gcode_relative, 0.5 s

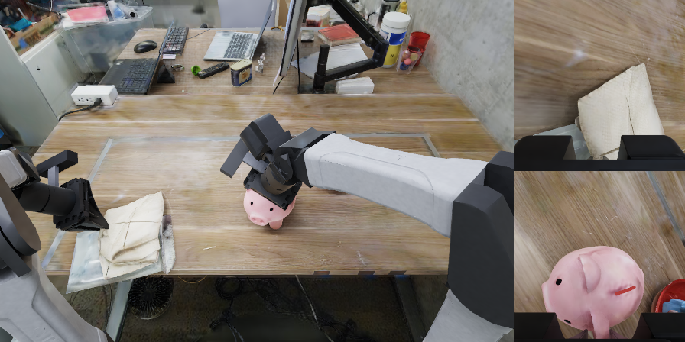R 341 -38 117, 51 13 -85, 76 -53 38, 22. L 312 380 55, 41 -36 -84, 8 -90 43, 10. Camera -73 25 639, 69 0 -72, -1 -100 -1

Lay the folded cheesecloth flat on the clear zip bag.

T1 G91 G1 X1.9 Y1.9 Z0.7 A0.1 B-0.5 C0.0 S0.0
T2 G91 G1 X-0.1 Y0.0 Z0.2 A0.0 B0.0 C0.0 S0.0
